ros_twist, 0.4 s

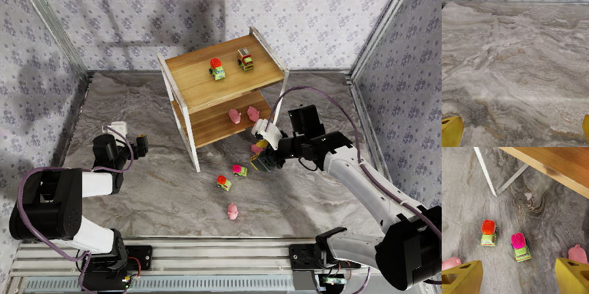R 265 -109 168, 27 68 -68, 90 -42 -7, 53. L 380 321 69, 89 3 -45, 4 -100 2, 93. Camera -112 -4 852, 50 0 -86, -1 -100 -1

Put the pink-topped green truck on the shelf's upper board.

right_twist: {linear: {x: -0.002, y: -0.032, z: -0.181}, angular: {x: 0.02, y: 0.01, z: 0.27}}
right_gripper: {position: 0.054}
left_twist: {linear: {x: 0.000, y: 0.000, z: 0.000}, angular: {x: 0.00, y: 0.00, z: 0.00}}
left_gripper: {position: 0.093}
